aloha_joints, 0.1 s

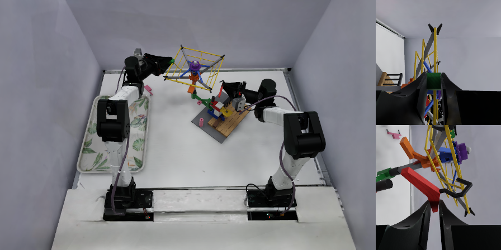R joints 6 104 55 47 -66 -74, 452 -117 223, 32 95 -2, 29 -8 95, 12. L joints -4 123 90 34 37 -89, 582 138 261, 75 -66 1, -1 0 100, 18. Camera -173 54 959, 50 0 -87, -1 -100 0
[-0.066, 2.147, 1.562, 0.600, 0.654, -1.561, 0.21, 0.096, 1.820, 0.967, 0.828, -1.146, -1.298, 0.15]

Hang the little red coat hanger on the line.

[-0.066, 2.147, 1.562, 0.600, 0.654, -1.561, 0.00, 0.106, 1.816, 0.996, 0.826, -1.117, -1.282, 0.00]
